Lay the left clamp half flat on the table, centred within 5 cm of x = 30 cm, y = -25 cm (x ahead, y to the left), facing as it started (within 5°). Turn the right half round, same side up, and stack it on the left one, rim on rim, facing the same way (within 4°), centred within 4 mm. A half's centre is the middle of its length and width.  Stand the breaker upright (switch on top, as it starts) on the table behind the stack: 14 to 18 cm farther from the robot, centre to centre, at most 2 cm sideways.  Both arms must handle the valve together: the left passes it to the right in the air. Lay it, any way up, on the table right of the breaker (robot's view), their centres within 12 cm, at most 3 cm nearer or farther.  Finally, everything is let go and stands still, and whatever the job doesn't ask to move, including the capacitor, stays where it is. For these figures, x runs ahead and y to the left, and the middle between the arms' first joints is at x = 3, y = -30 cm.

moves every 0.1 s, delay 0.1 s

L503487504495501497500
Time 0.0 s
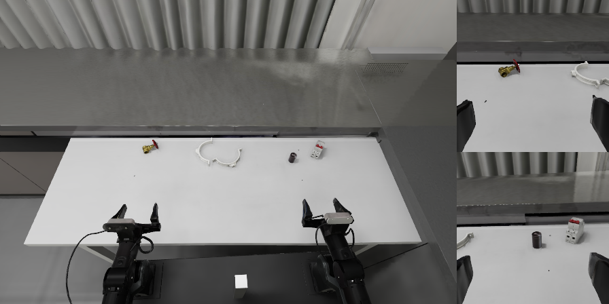C555 R575693335493516599600506506097 L426691330498521598600501502097

L505474509491501495500
L512451525484501490494
L517431540481501487494
L522432557479499485493
L525443567478498486495
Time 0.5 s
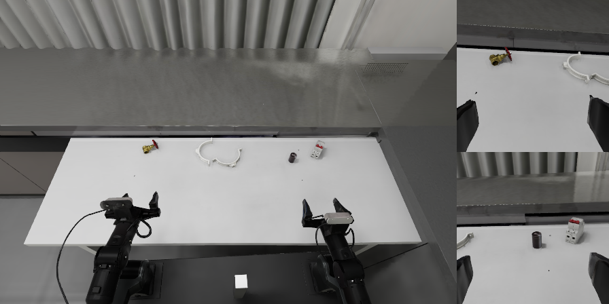C555 R575693335493516599600506506097 L430677341504546589599489501090

L526461574478496489494
L527473577479495492500
L531488576480494492495
L532498575481493494500
L533509570483493496495
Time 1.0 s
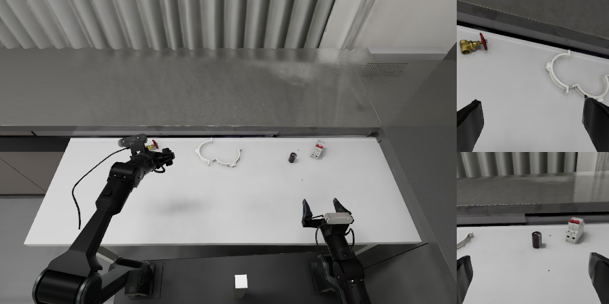C555 R575693335493516599600506506097 L441675374506574567597479514082

L532515565484492497500
L532523557485492498495
L532527551486491499500
L531531543488491500500
L529533538489491501500
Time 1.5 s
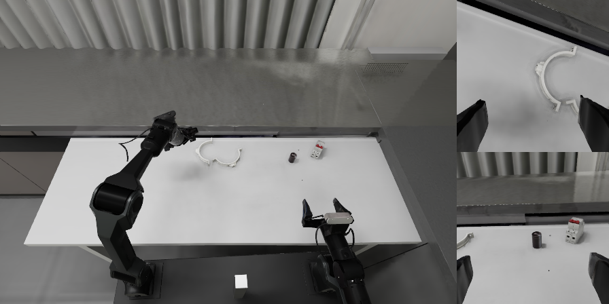C555 R575693335493516599600506506097 L456698401503590544594483530076

L527535529490490502495
L525536524490490503495
L519522514493491503500
L512507508496493503500
L504481504500495502500
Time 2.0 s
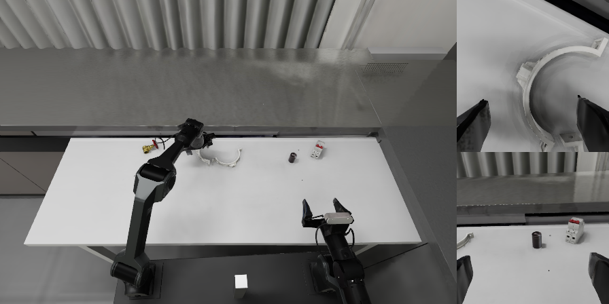C555 R575693335493516599600506506097 L466729410496597525590493542072

L500463503503497501500
L497453502505498500500
L496451501505498500500
L496451501505498500500
L496451501505498500500
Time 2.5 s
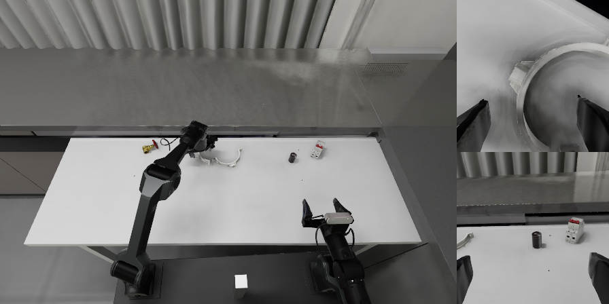C555 R575693335493516599600506506097 L467731411494597523590495544072

L497455501505499500500
L498464501504499500500
L499477500
L500489499
L501497499
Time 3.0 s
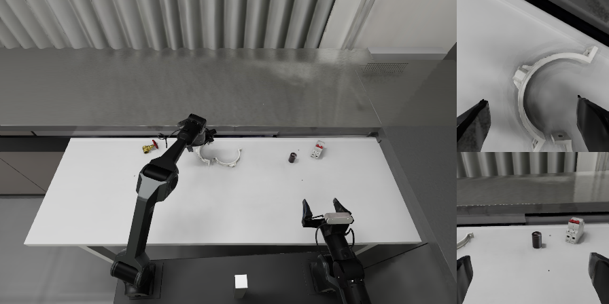C555 R575693335493516599600506506097 L466720411494596527589493545072

hold
hold
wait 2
L499507499499500501487
L499514497498499502487
L498525495497498504476
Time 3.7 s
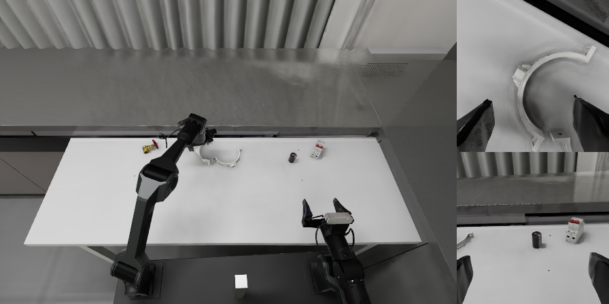C555 R575693335493516599600506506097 L466720411493596527589493545060

L497537492496498506482
L497543493496499505489
L498543496497499503500
L499532498
L499522499
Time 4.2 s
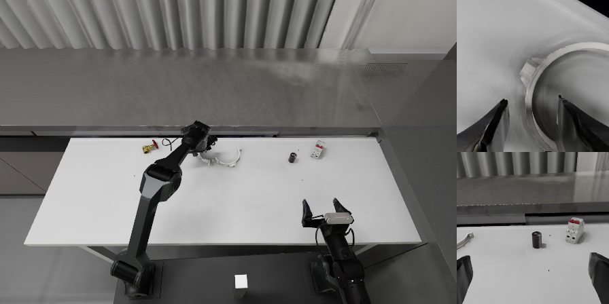C555 R575693335493516599600506506097 L466732409488596524588499547041

L499514499499500501493
L499510499499501501493
L499509498499501501488
L499508498499500501491
L499509498499500501488
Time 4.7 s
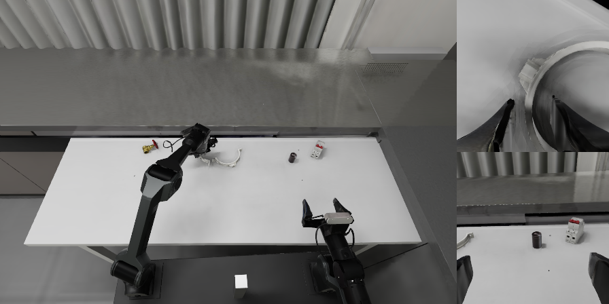C555 R575693335493516599600506506097 L466733409488596524588499547027

L498509498499500501491
L498508498499500501488
L499505498499500501492
L499503499499500500493
hold
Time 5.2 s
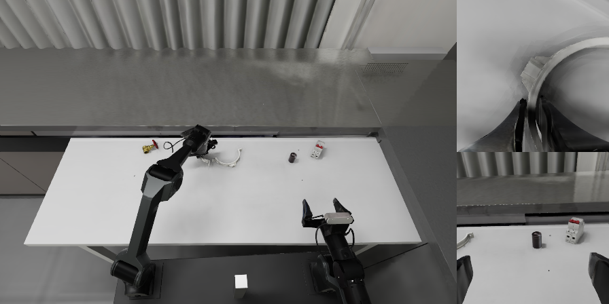C555 R575693335493516599600506506097 L465736409487596523588501547009

L500500500500500500491
L500500500500500500493
L500500500500500500494
L500500500500500500494
L500501500500500500494
hold
L501486500502501499494
L502473501503501498494
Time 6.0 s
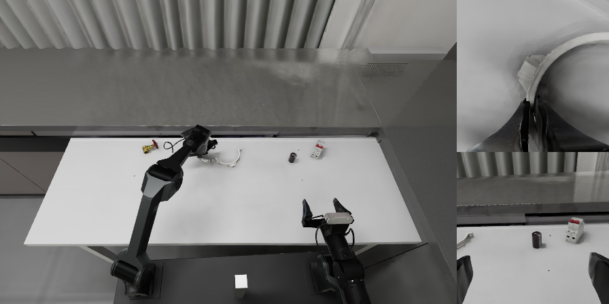C555 R575693335493516599600506506097 L465736409487596523588501547007

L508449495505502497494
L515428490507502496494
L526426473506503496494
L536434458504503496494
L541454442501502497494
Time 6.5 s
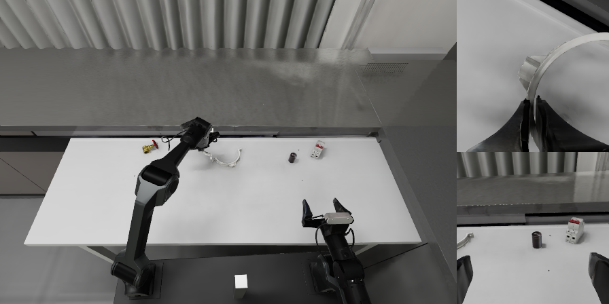C555 R575693335493516599600506506097 L472712403492595531590494543000

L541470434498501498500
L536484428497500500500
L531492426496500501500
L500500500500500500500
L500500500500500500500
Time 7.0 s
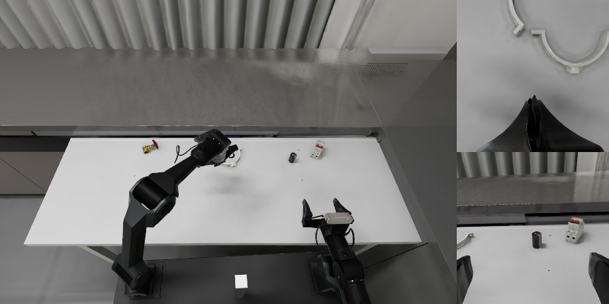C555 R575693335493516599600506506097 L489703378495595530591492541000

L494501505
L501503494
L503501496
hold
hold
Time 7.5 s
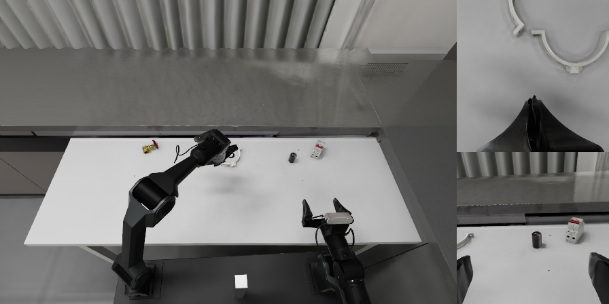C555 R575693335493516598600506506097 L487703380494595530591493542000

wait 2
L498505508500500500514
L496508517499500501509
L492516532499501501523
L487522543498502501516
L482527547498502501527
L480528548498502500519
